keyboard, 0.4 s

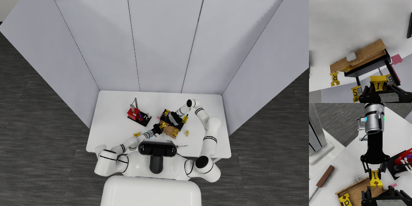R 105 1290 540, -44 90 -3, -55 -25 79, 50. L 59 1341 522, 64 49 59, -55 -24 80, 24. Camera 1458, 0 88 48, 100 0 0

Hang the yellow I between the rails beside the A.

R> a14 f25 s1 q1 L> x12
